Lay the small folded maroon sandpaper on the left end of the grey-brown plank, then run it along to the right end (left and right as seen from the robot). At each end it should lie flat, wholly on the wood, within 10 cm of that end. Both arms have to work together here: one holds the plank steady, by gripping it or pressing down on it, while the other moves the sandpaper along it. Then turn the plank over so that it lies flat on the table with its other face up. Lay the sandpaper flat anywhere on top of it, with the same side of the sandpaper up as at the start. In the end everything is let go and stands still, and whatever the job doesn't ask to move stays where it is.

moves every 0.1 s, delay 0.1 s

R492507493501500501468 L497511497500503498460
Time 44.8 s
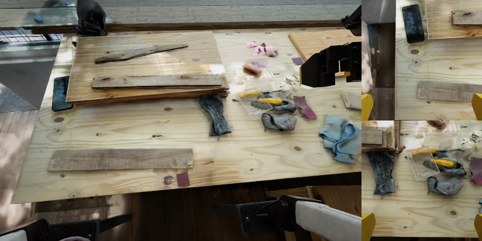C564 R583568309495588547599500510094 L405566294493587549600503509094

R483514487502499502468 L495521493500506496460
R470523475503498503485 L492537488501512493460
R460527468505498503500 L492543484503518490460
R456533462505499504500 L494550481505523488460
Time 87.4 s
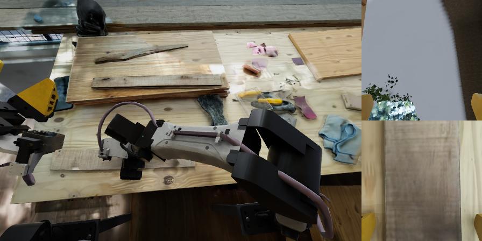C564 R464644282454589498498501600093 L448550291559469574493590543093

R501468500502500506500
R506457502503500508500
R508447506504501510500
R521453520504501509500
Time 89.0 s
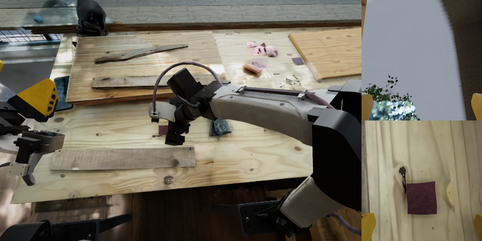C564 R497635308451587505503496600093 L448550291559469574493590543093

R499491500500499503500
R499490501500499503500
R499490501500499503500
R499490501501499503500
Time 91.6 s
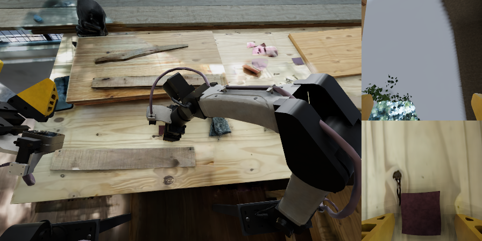C564 R494644308454589498500502600053 L448550291559469574493590543093

R497505500500500500492
R499504499499500499492
R501504498499500499492
R501504498499500499492
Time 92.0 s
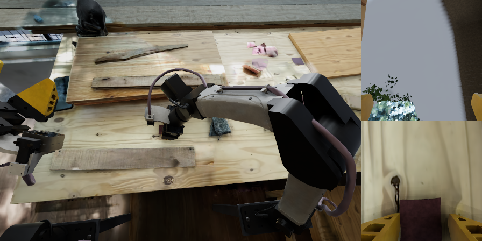C564 R492644309453588499500501600041 L448550291559469574493590543094

R502504497499500499492
R502504497499500499492
R502504497499500499492
R502504497499500499495
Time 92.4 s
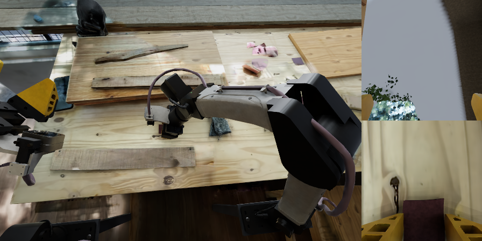C564 R492644309453588499500501600037 L448550291559469574493590543094

R502504497499500499495
R502490497499500499506
R502476497
R500460490501500501500
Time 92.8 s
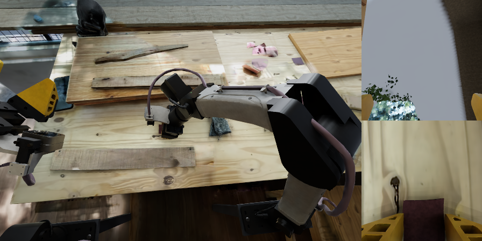C564 R493644309454589498500503600037 L448550291559469574493590543094

R496446487504500504500
R490442470508500510500
R489448455510501513500
R492468447508501511500
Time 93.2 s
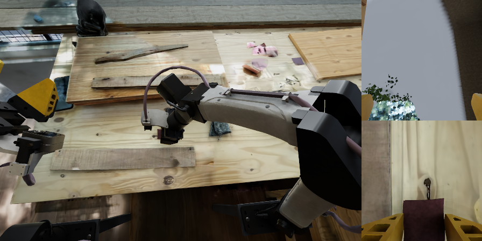C564 R491633296451587497496501600037 L448550291559469574493590543094

R495483450506503508500
R500498471503505503500
R502505487501506500500
R501504502501506499500
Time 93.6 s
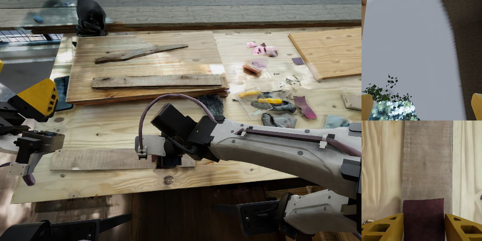C564 R489634280448586497494500600037 L448550291559469574493590543094

R500504506501504499500
R500502507502503499500
R499497507503503501500
R498492508503502502500
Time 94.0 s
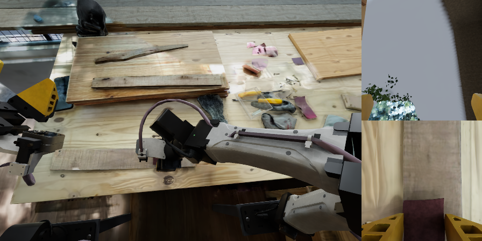C564 R489638280451587497496501600037 L448550291559469574493590543094

R498491507503502502500
R499491507503502502500
R499491507503502502500
R499491507503502502500
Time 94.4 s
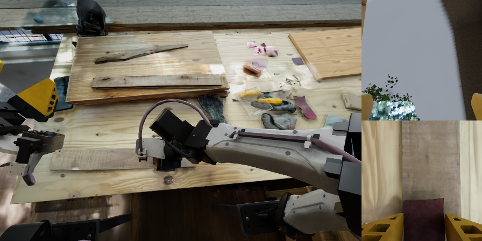C564 R489638280451587498496501600037 L448550291559469574493590543094

R498491506502501502500
R498491505502501502500
R498491505502501503500
R498492504501501503500
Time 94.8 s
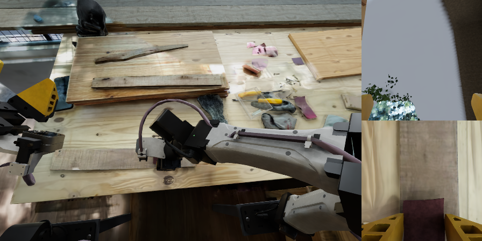C564 R490637281451587499497500600037 L448550291559469574493590543094

R498494502
hold
hold
hold
